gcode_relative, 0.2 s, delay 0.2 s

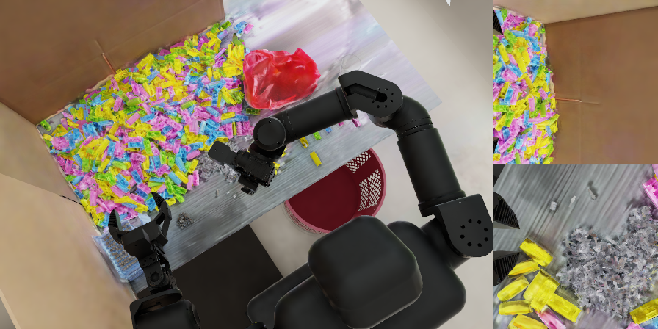R 373 6 62, 0 0 -100, 47 -88 0, 23. L 471 297 252, 94 -14 -30, -14 -99 2, 94. Camera 147 167 1326, 22 -14 -97, -54 -84 -1

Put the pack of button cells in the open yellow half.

T1 G91 G1 X2.2 Y16.3 Z-4.0 A-0.1 B-0.3 C-3.9 S21.5
